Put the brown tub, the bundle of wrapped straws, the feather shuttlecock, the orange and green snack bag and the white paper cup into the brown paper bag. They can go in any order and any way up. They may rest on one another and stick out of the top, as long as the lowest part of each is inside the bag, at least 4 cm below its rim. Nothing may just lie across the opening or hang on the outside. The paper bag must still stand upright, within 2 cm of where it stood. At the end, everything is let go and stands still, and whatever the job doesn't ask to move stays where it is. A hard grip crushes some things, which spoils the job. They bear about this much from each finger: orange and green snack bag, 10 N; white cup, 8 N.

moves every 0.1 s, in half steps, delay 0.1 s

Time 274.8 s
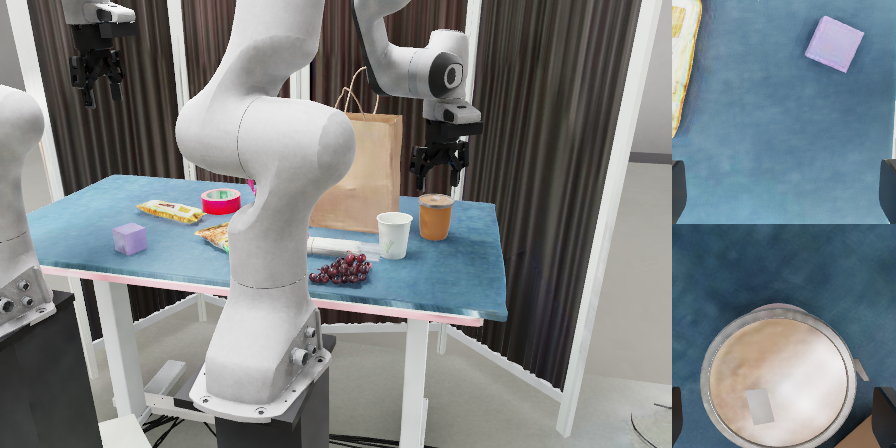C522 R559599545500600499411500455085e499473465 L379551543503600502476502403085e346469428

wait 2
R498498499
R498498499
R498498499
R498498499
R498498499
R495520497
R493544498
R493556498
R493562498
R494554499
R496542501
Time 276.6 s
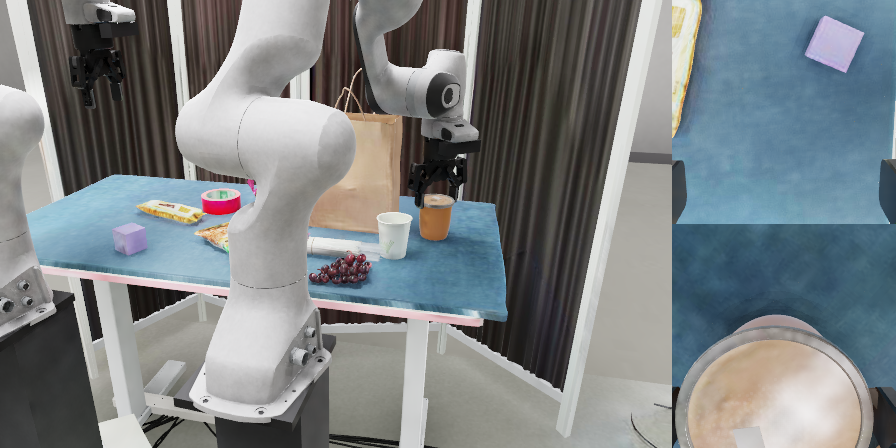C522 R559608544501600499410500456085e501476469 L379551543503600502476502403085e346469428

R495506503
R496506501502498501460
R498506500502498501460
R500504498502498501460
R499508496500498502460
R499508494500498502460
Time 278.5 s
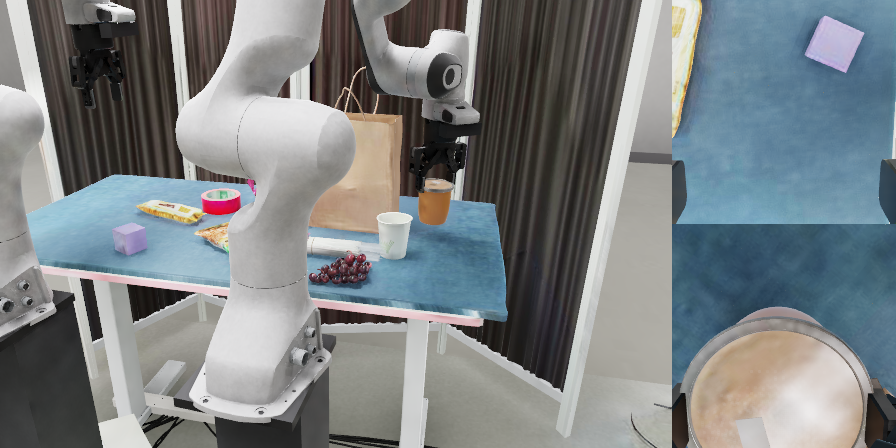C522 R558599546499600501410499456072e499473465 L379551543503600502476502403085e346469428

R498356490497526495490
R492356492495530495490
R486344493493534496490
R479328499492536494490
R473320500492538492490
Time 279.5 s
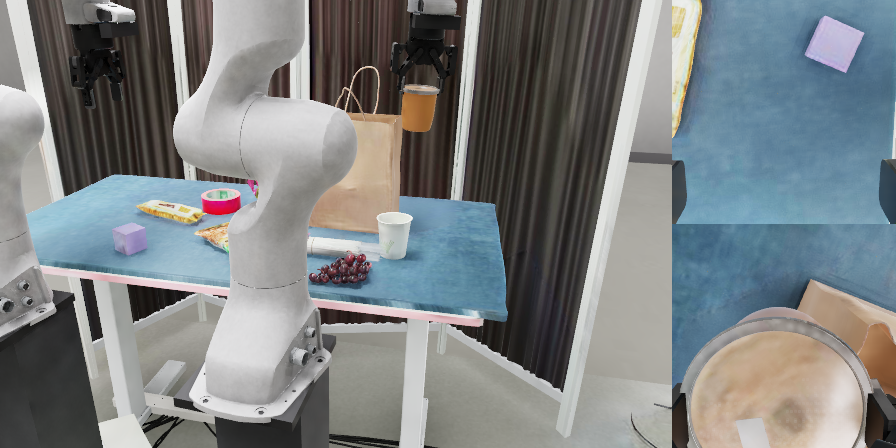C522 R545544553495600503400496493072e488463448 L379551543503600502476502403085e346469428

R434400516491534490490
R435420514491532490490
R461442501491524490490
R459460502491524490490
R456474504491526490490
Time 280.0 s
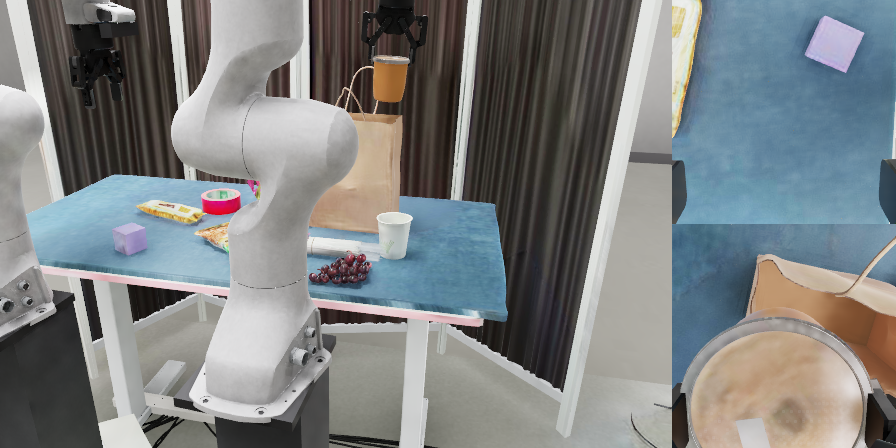C522 R530531560495600503400495508072e485463447 L379551543503600502476502403085e346469428

R450482508491528490490
R456484506491524490490
R468494504493520489490
R481502498493518489490
R491504496493518487490
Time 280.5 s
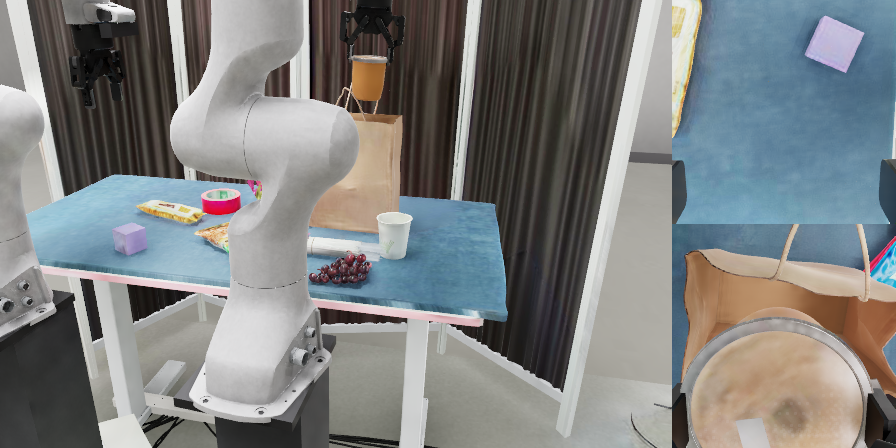C522 R519532564494600502402494518072e483463448 L379551543503600502476502403085e346469428

R497504497495518487490
R499502496497516486490
R501498496497514488490
R503494495497514488490
R503494495497512488490
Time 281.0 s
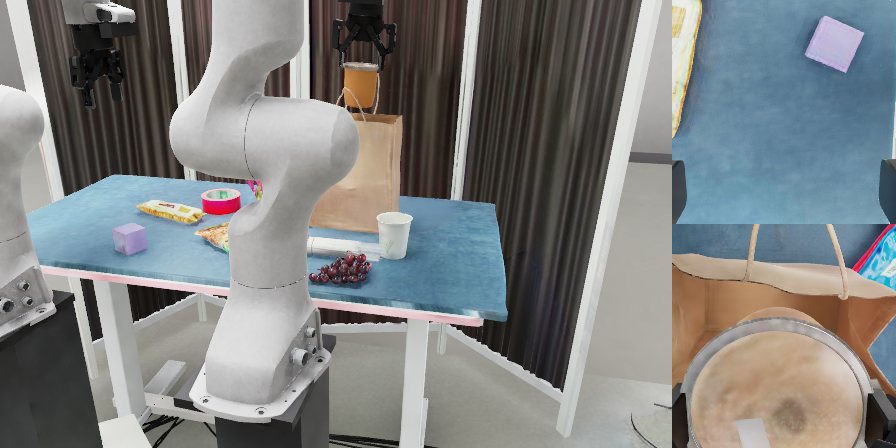C522 R515536565494600501403494524072e483463450 L379551543503600502476502403085e346469428

R503492495497512488490
R503492495497512488490
R507488494497510488490
R511484493497510488490
R515482492497510488490
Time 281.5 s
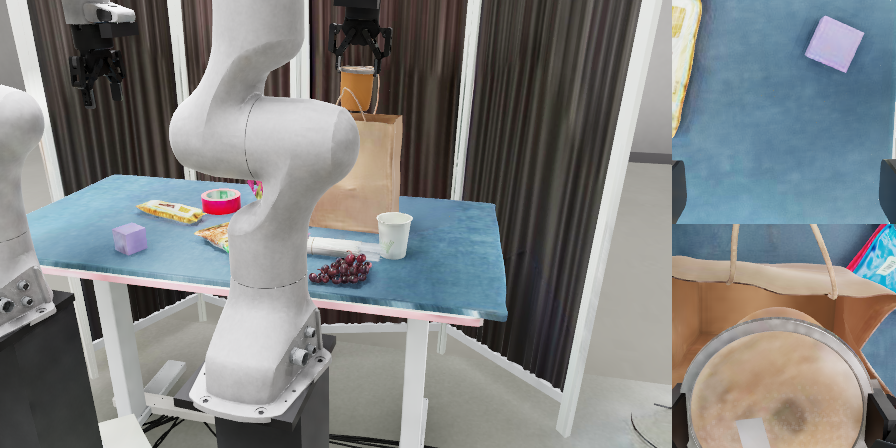C522 R513537566494600500404494526072e483463450 L379551543503600502476502403085e346469428

R515482492499508488490
R515482492499508488490
R514482490497508488490
R512482491497508488490
R508482492498506492490
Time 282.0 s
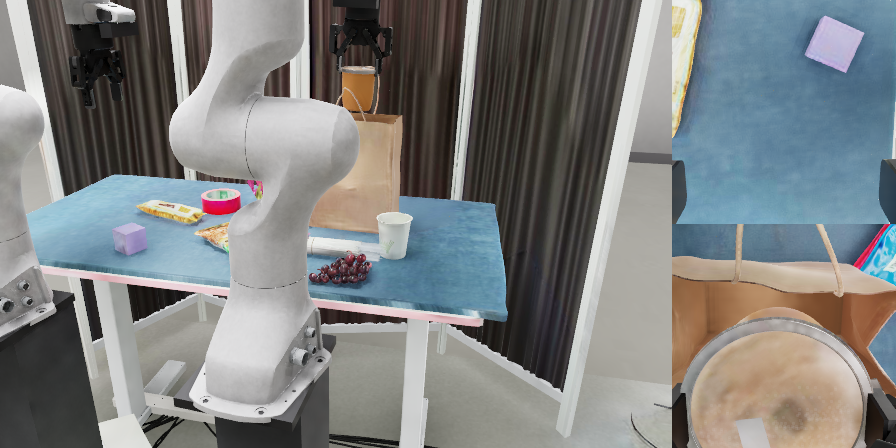C522 R514538566496600500404496527072e483463450 L379551543503600502476502403085e346469428

R504482491
R504486491
R503492489
R502498493
hold
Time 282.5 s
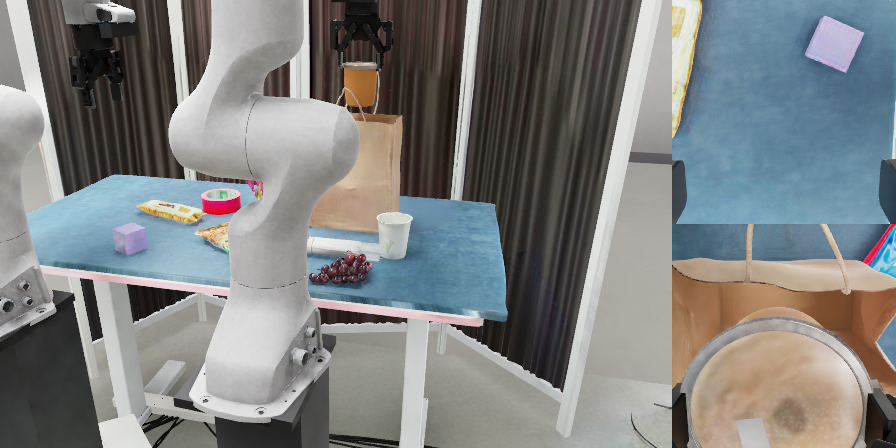C522 R515535565500600500405500530072e482463449 L379551543503600502476502403085e346469428

R498504500
R498504500
R499504502
R500504502
R500504502
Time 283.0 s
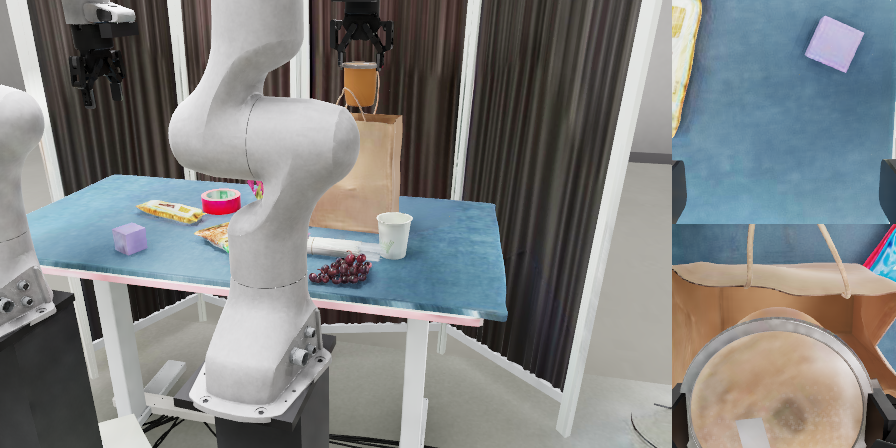C522 R515535564500600499405500530072e482463449 L379551543503600502476502403085e346469428

R500504502
R500504502
R500504502
R500504502
R505522505
R508540506
R510560508
R511574510
R508582506
R505586505
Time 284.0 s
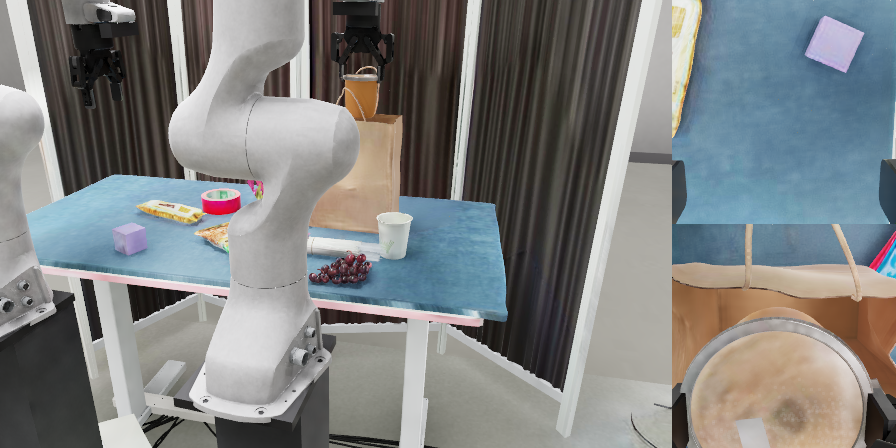C522 R515541565499600498405500530072e483464451 L379551543503600502476502403085e346469428

R505586503
R504586501
R504588501
R504592501
R502574501
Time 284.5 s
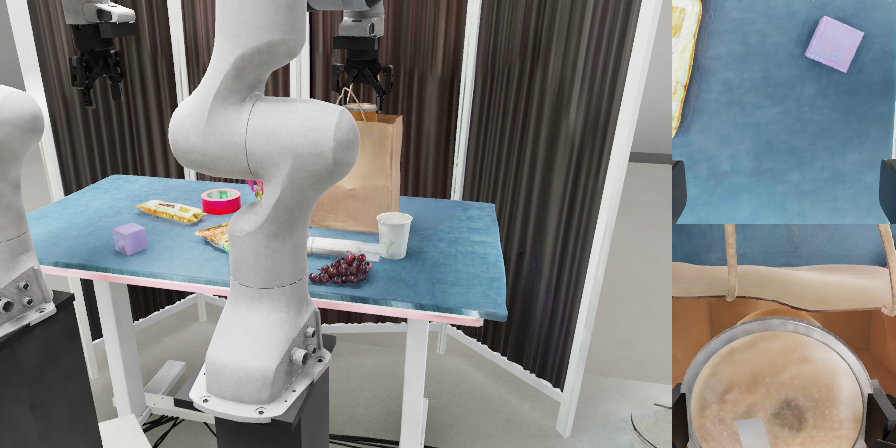C522 R516558565499600498405500530072e484465454 L379551543503600502476502403085e346469428

R502576501
R503578503
R503570503
R503580503
R503586503
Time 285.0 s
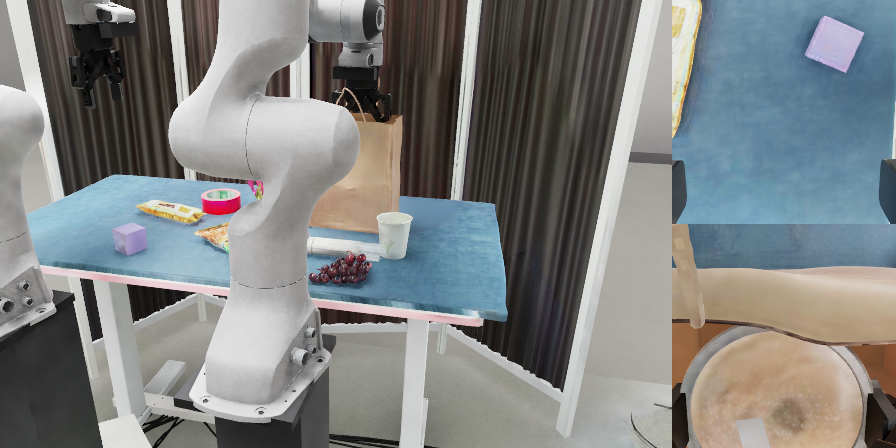C522 R516575565499600498405500530072e485467459 L379551543503600502476502403085e346469428

R503576503
R503576503
R503568503
R503562505
R503550505
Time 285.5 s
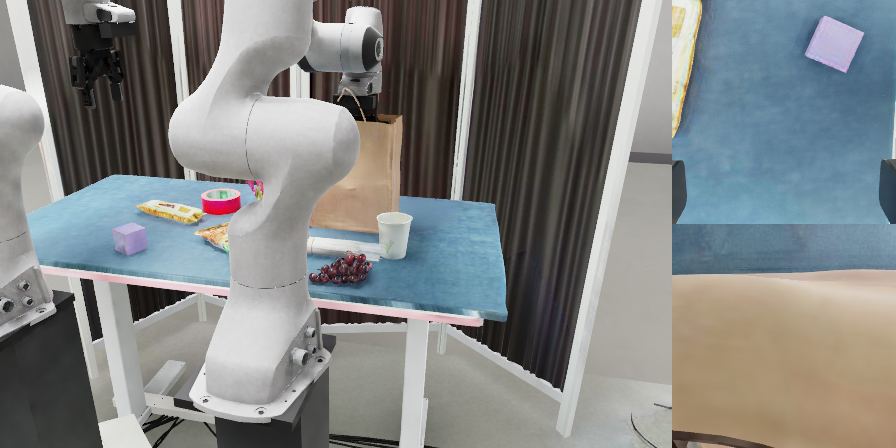C522 R516589565499600497405500530072e487470465 L379551543503600502476502403085e346469428

R503542505
R505534505
R505526505
R505522503
R505516503
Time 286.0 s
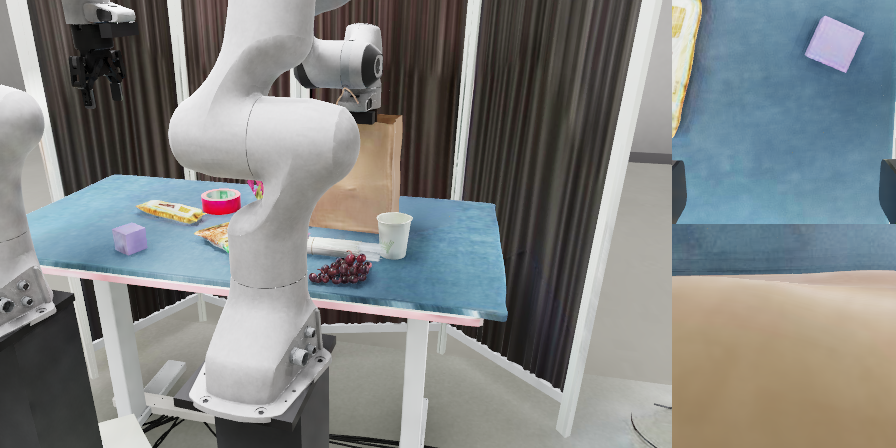C522 R516597565499600497405500530072e488472469 L379551543503600502476502403085e346469428

R505516503
R505518503
R505520503
R505516503
R505512503
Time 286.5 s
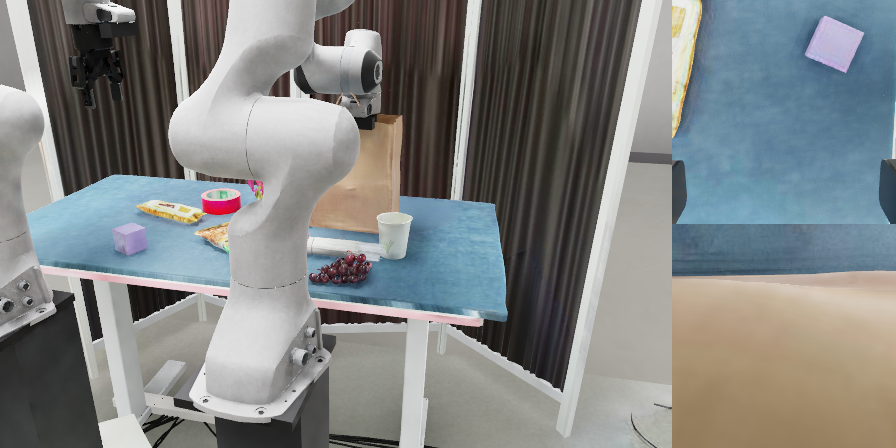C522 R516600565499600497405500530072e488473470 L379551543503600502476502403085e346469428

R505506503
R505502503
R505500505
R505500505504500499514
R502502501504500499513
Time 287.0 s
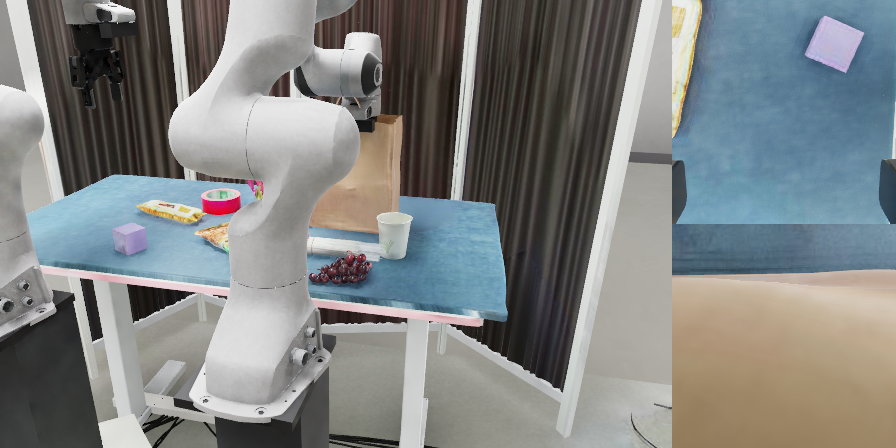C522 R516601565500600498405500530072e488473471 L379551543503600502476502403085e346469428

R502502500502500500513
R500502498500500500508
hold
hold
hold
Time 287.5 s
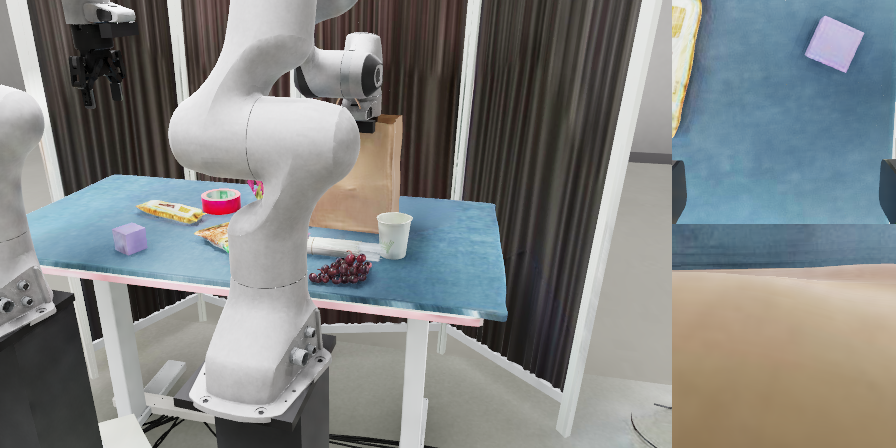C522 R516601566500600499405500530085e488473470 L379551543503600502476502403085e346469428

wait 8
R500478498500500500479
R500456498500500500479
R500414498500500500480
R500376500
R502342501
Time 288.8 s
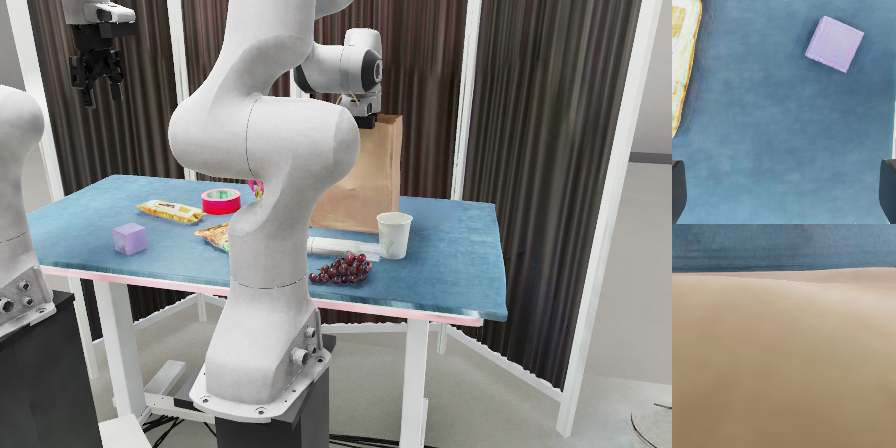C522 R516597565500600498405500530064e487472468 L379551543503600502476502403085e346469428

R502324501
R504320499
R504322499
R498358492500484500521
R493392489500468500521
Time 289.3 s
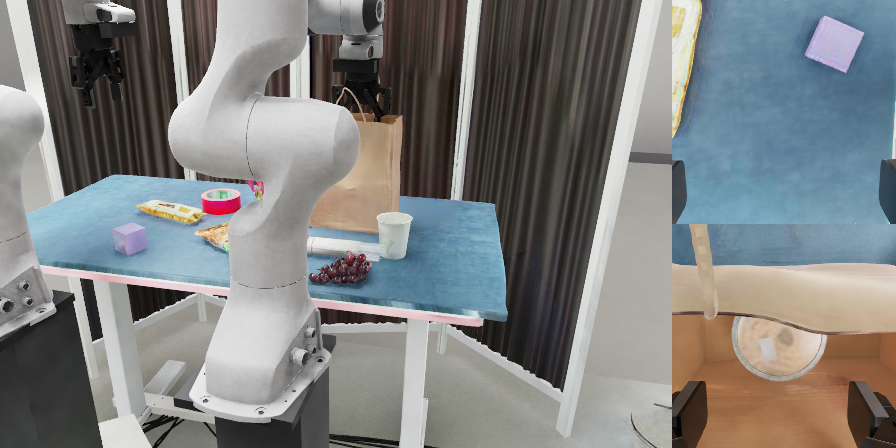C522 R516569565500600499405500530064e484466457 L379551543503600502476502403085e346469428

R485424481500454500520
R479442474500450500507
R476446469500446500500
R475446463500446500500
R473444455500446500500
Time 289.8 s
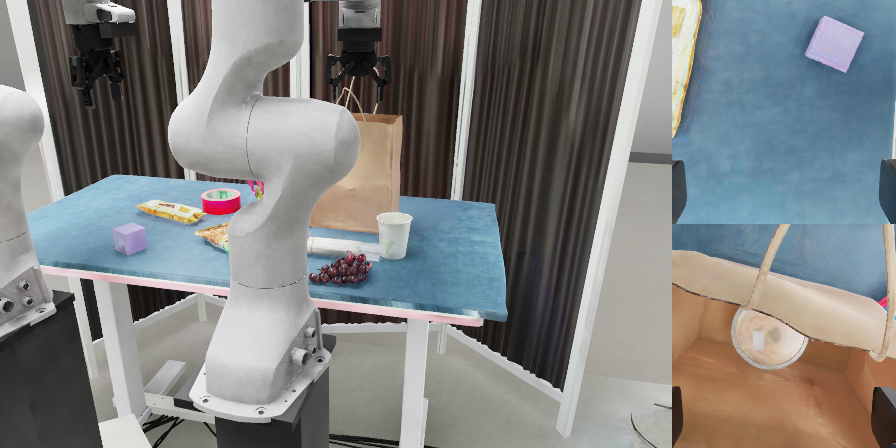C522 R513553562500600499400500500085e482463449 L379551543503600502476502403085e346469428

R471446449502446500500
R472448443502446500500
R473452439502446500500
R474458434502446500500
R477462431502444500500
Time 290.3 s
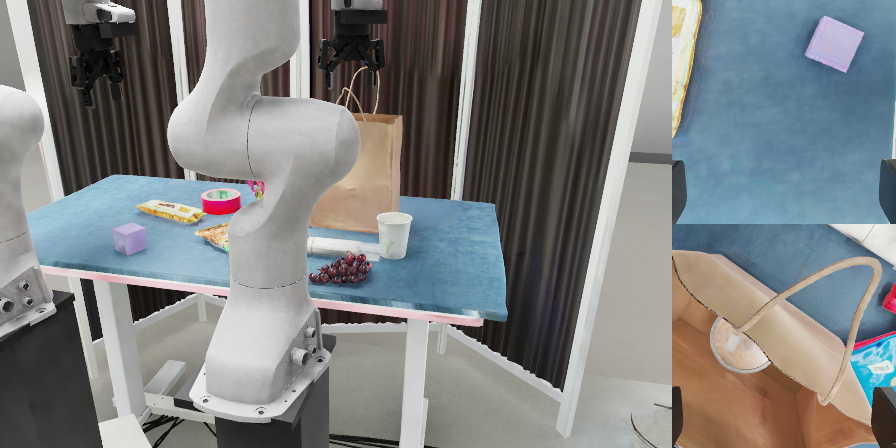C522 R509545555500600499405499468085e480461441 L379551543503600502476502403085e346469428

R481472429502444500500
R486478425502446500500
R494490423502446500500
R502500421502446500500
R511514425501446498500
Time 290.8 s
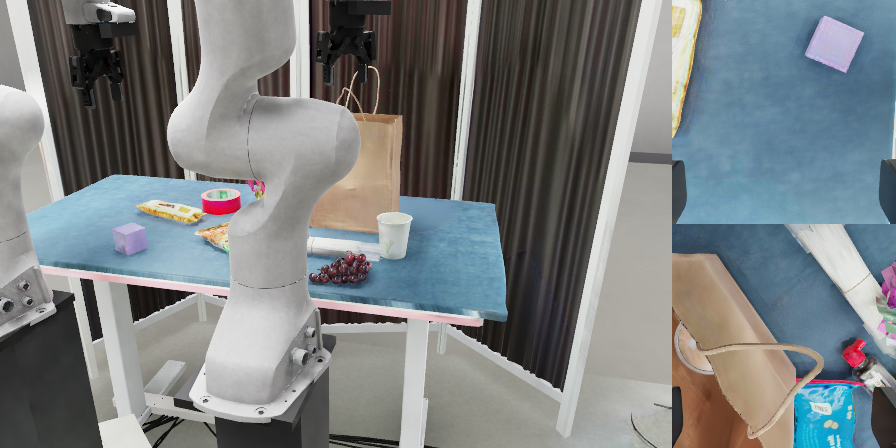C522 R506541544499600499423499436085e477460429 L379551543503600502476502403085e346469428

R516522430503446497500
R523532441503444497500
R527536450505444495500
R529542458505444495500
R530544464505444495500
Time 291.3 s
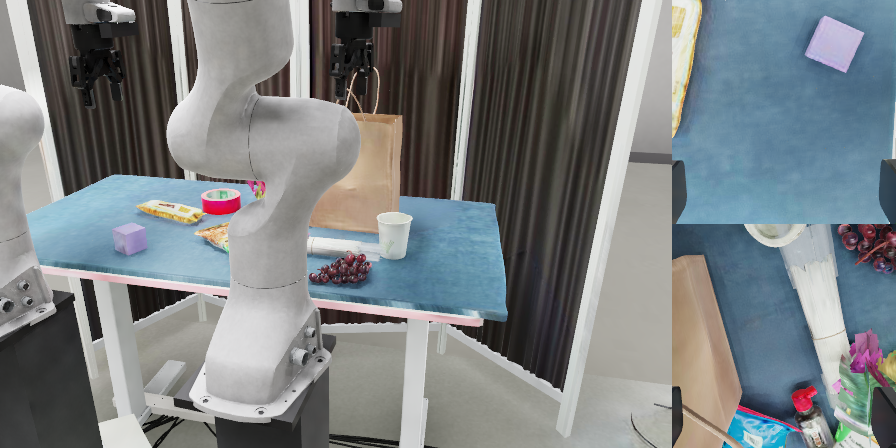C522 R509547532498600498454497411085e477460420 L379551543503600502476502403085e346469428

R531544468505444495500
R532544470505446495500
R533544474505446495500
R533544476505444497500
R534544477507444496500
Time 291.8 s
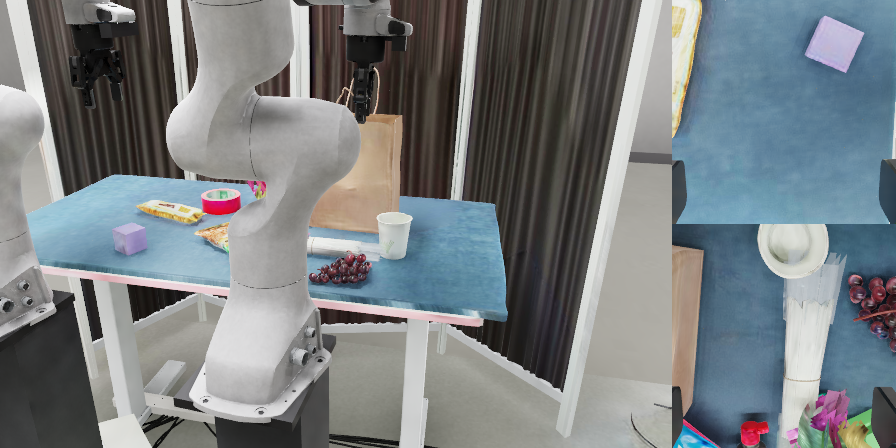C522 R515557526498600498489497401085e478461418 L379551543503600502476502403085e346469428

R535546481505444495500
R535548483505444495500
R534548488505444495500
R539560491503450495500
R545572491503454495500
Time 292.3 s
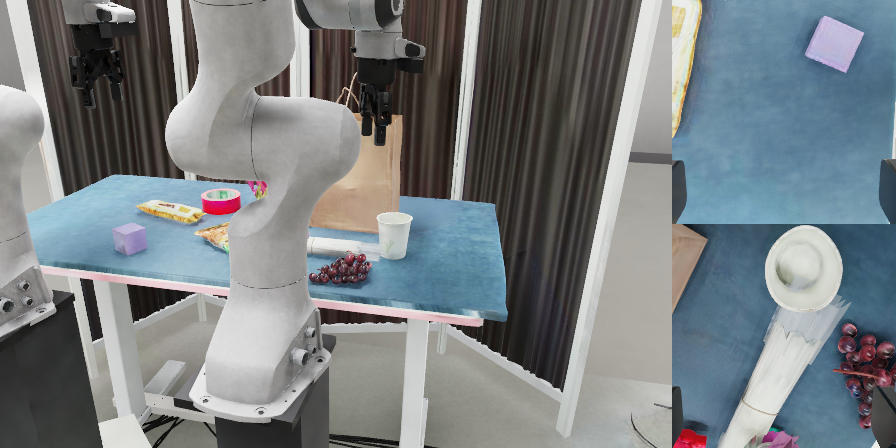C522 R520567522498600500525500403085e481461418 L379551543503600502476502403085e346469428

R538558497501468496500
R541566500501482494500
R544572502501490494500
R546576503501494494500
R541570500499496494500
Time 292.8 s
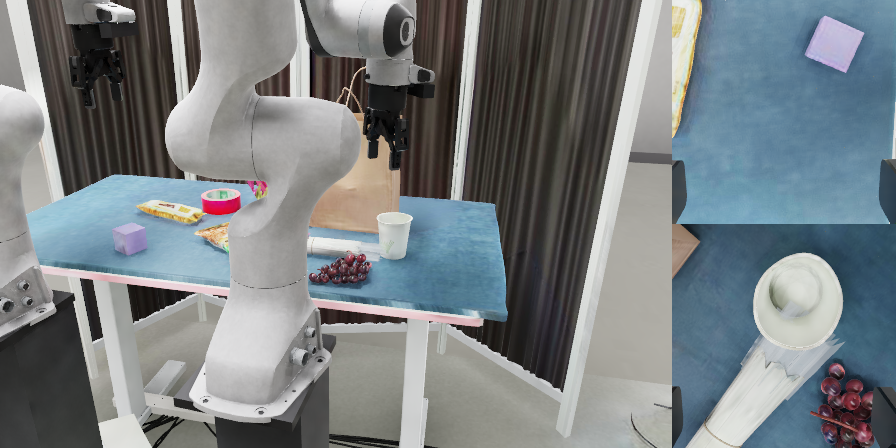C522 R525577520498600501540501409085e483460422 L379551543503600502476502403085e346469428

R536564504
R529554508
R525546508
R521538509
R517532510
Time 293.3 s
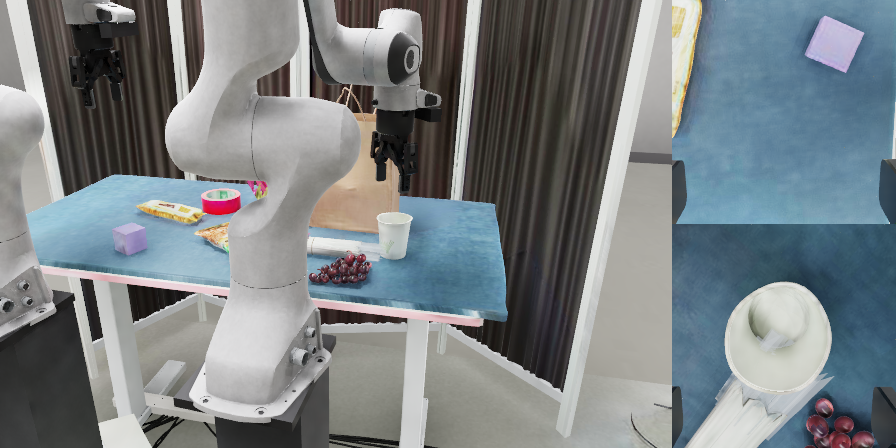C522 R530590518500600499542499409085e485461432 L379551543503600502476502403085e346469428

R513526511
R511524512
R511524510
R511524510
R509522510
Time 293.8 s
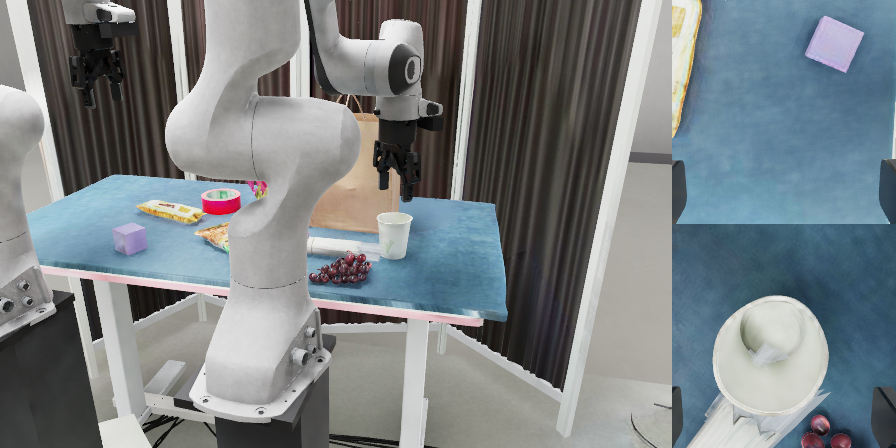C522 R531594518501600499543498410085e486461436 L379551543503600502476502403085e346469428

R507516511
R507510513
R505506513
R505504513
R505504511
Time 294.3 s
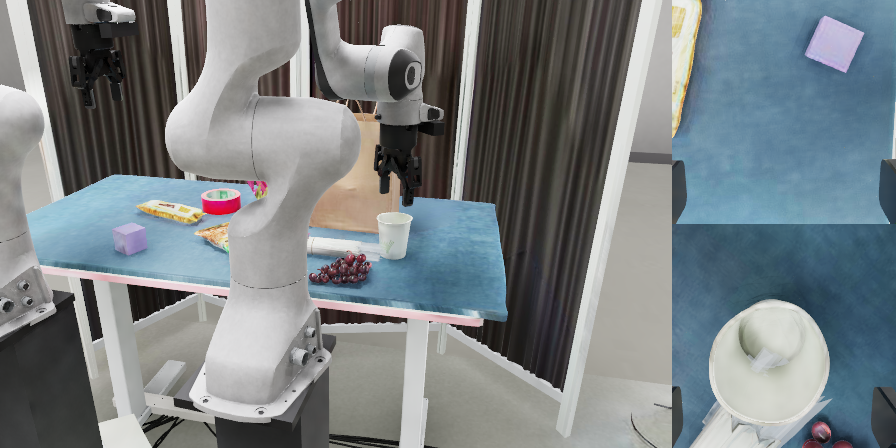C522 R532596518501600499543499410085e486461438 L379551543503600502476502403085e346469428

R506504507
R505502505
R505500503
R505498503
R503498503
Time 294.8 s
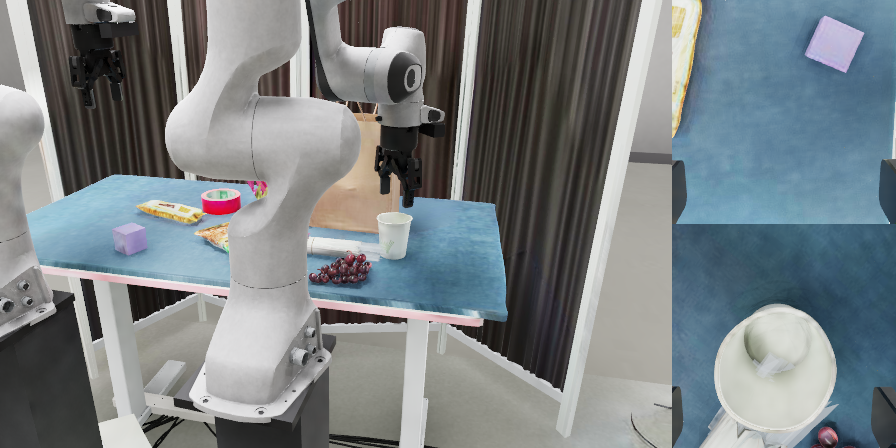C522 R532597519500600500542500409085e486461439 L379551543503600502476502403085e346469428

hold
hold
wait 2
R497522497
R497546495
R497562497
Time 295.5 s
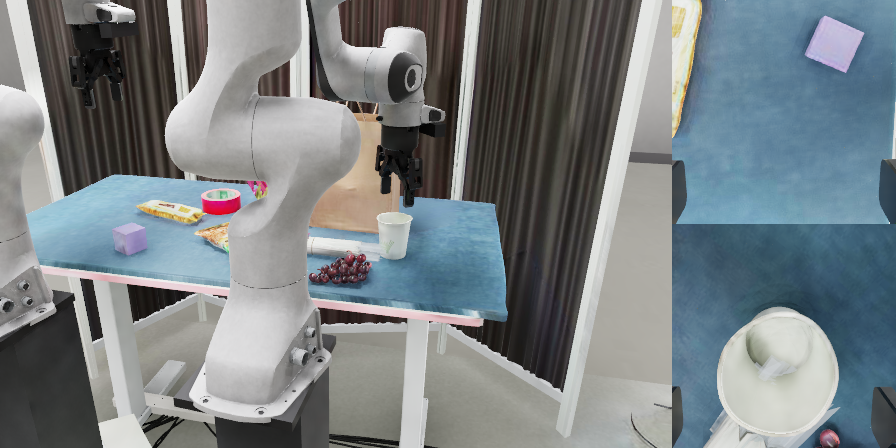C522 R533597520500600500542500409085e486462441 L379551543503600502476502403085e346469428

R497574495
R495572495
R493566498
R490552500
R490542500
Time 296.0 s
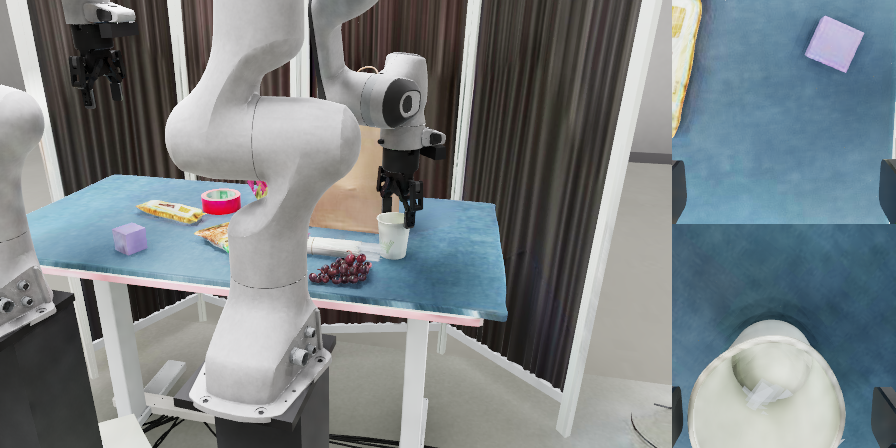C522 R533609519500600500542500409085e488464451 L379551543503600502476502403085e346469428

R490530502
R492524502
R493514504
R493506504
R493502504
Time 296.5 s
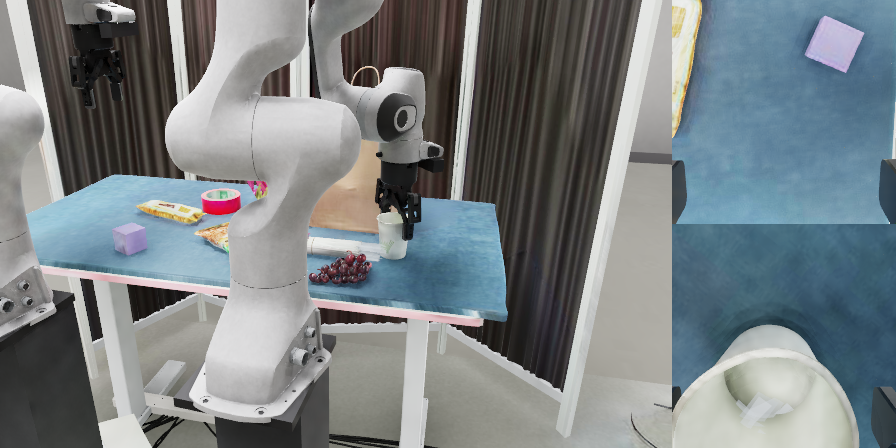C522 R533615518500600499542499409085e488466457 L379551543503600502476502403085e346469428

R495498503
R495498503
R495498503
R495498503502500500482
R496498501502500500482
R498500499500500502484
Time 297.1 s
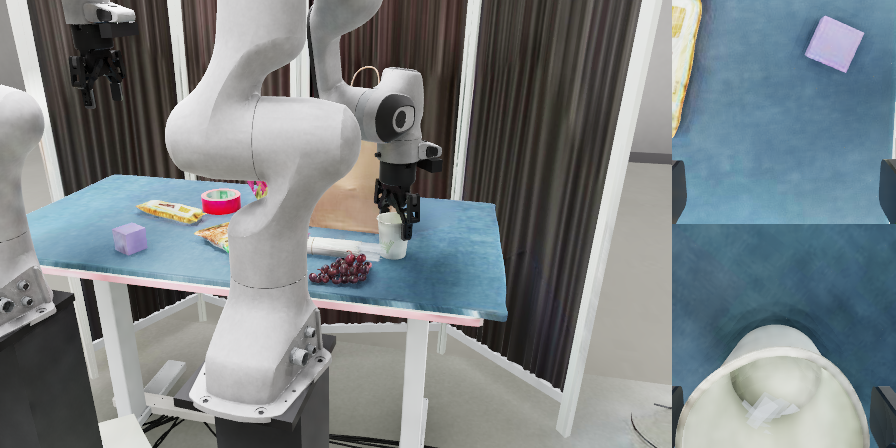C522 R532615519501600500542500409076e488466457 L379551543503600502476502403085e346469428

R499500496
R499500494
R499500494
R497500497
R497498497
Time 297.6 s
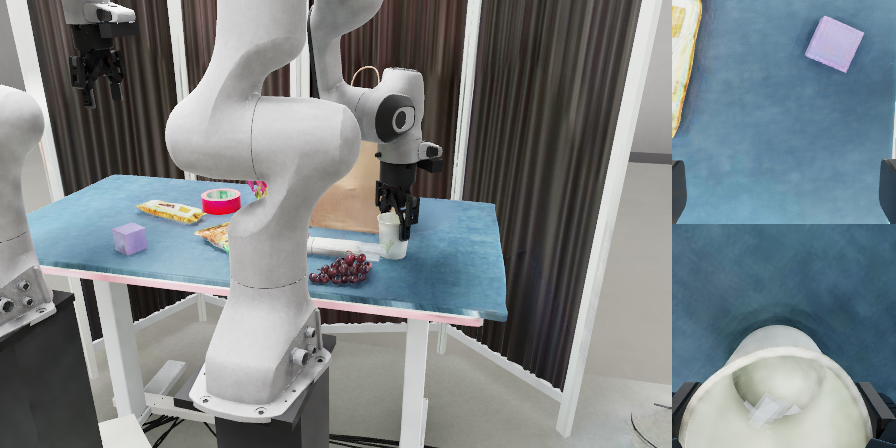C522 R532615519500600500542500409067e488466457 L379551543503600502476502403085e346469428

R497498497
R497498497
R497498497
R497480497
R498462499
R500432498
R502406500
R506374501501494498500
R507352502503488495500
R506336507503480495500
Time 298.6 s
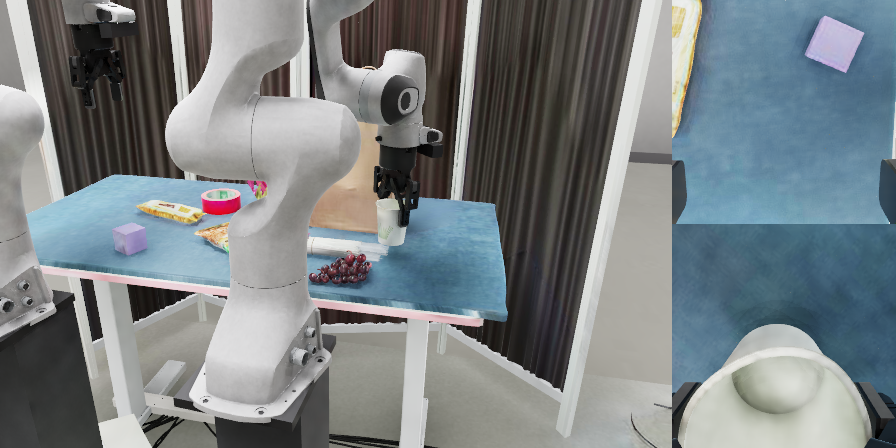C522 R531604519498600499546500411067e487463447 L379551543503600502476502403085e346469428

R506328507501476496500
R505328511501470494500
R504332517501466494500
R503338528500464492500
R500344535498462492500
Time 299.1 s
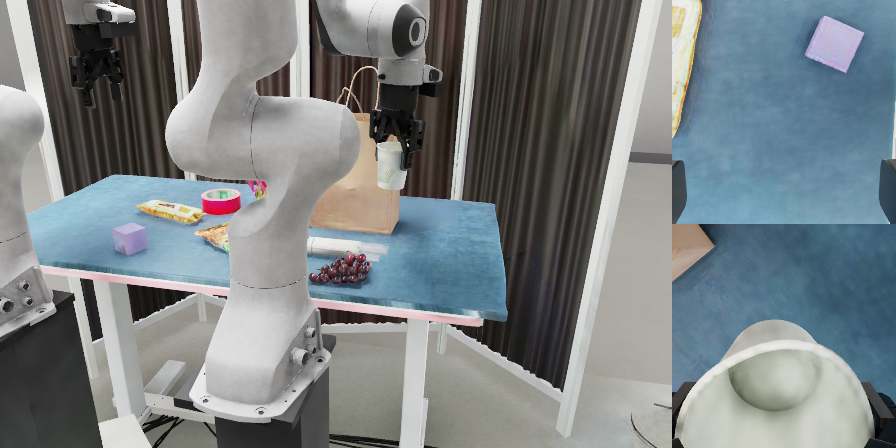C522 R530574522496600502561503420067e484460426 L379551543503600502476502403085e346469428

R497350546498462490500
R497354554498462490500
R492364570498464490500
R489370581496464491500
R487398590496468491500
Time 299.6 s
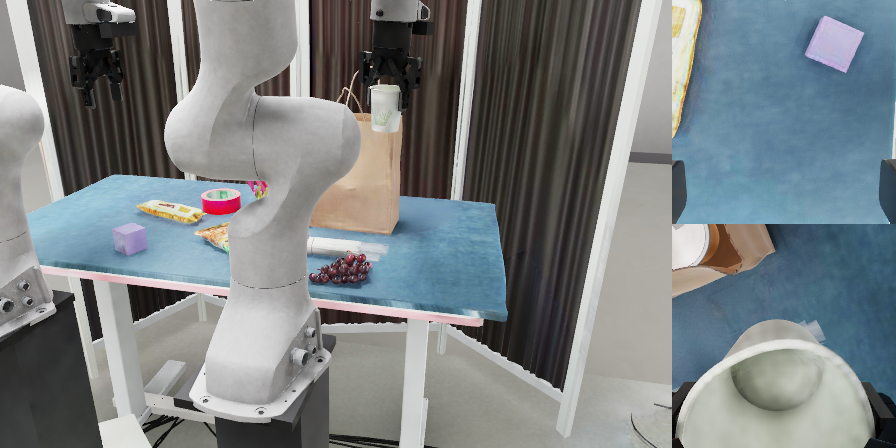C522 R526547531497600503579504438067e482460421 L379551543503600502476502403085e346469428

R488426595494474493500
R489452601495476495500
R496476579493486496500
R495498581493486496500
R492508584495486497500
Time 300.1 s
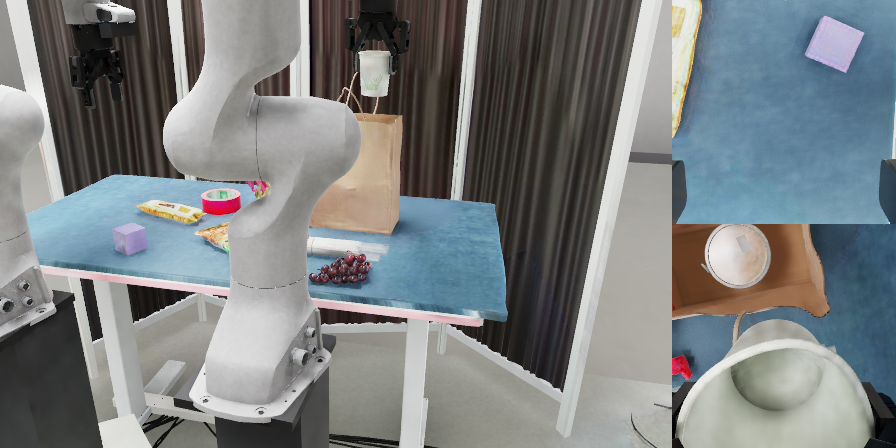C522 R521534544499600503588502453067e483460430 L379551543503600502476502403085e346469428

R486512588495484497500
R490510579497486497500
R494514569497488497500
R498518558497492497500
R502518549499494496500
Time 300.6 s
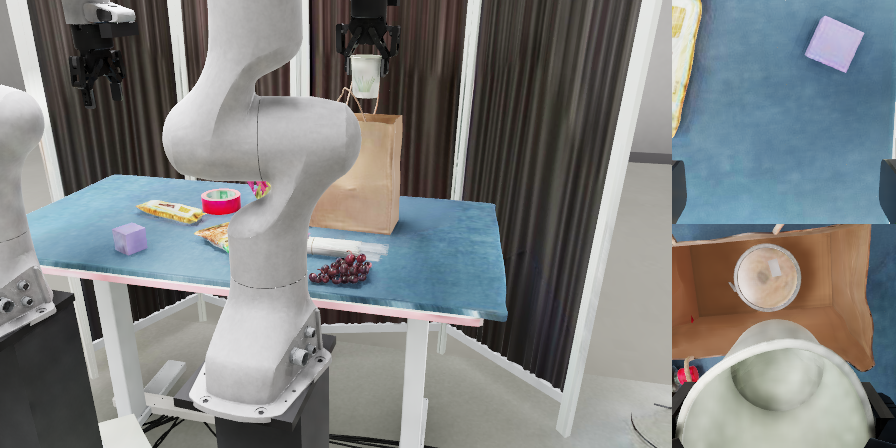C522 R517536555499600501593502463067e482461441 L379551543503600502476502403085e346469428

R502516543499494496500
R503514538
R503510536501496498500
R503508536
R503508536503498497500
